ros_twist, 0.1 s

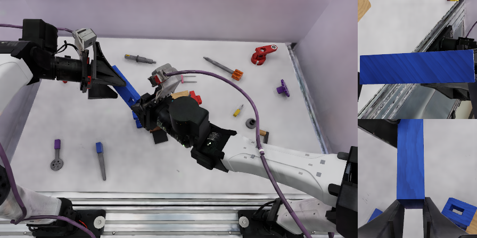R 283 101 228, 66 74 -13, 70 -67 -26, 16. L 329 157 244, 22 -88 -43, -16 -46 87, 87. Camera -2 3 704, 46 -3 -89, 0 -100 3

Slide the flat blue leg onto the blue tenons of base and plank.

right_twist: {linear: {x: 0.011, y: -0.009, z: 0.004}, angular: {x: 0.00, y: -0.01, z: -0.07}}
right_gripper: {position: 0.000}
left_twist: {linear: {x: 0.004, y: 0.008, z: -0.003}, angular: {x: 0.03, y: 0.02, z: 0.02}}
left_gripper: {position: 0.087}
